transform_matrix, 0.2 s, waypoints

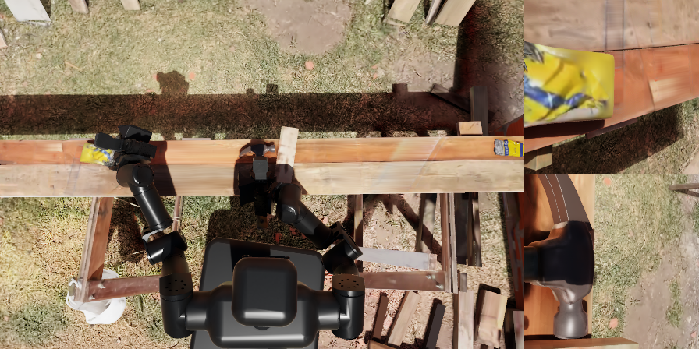R 476 8 37, 73 1 -68, 3 -100 2, 22. L 512 547 71, 11 70 -70, 99 -15 0, 105. Camera 149 5 1471, 20 0 -98, 0 -100 0
right matrix: 0.679 0.033 0.734 0.476 0.036 -0.999 0.011 0.008 0.734 0.019 -0.679 0.037; gripper: 0.022
left matrix: 0.109 0.988 0.109 0.512 0.696 -0.154 0.701 0.547 0.710 0.000 -0.704 0.071; gripper: 0.105

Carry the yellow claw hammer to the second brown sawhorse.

right matrix: 0.647 -0.044 0.761 0.479 -0.026 -0.999 -0.035 -0.030 0.762 0.002 -0.648 0.075; gripper: 0.000
left matrix: 0.109 0.988 0.110 0.512 0.696 -0.155 0.701 0.547 0.709 0.000 -0.705 0.071
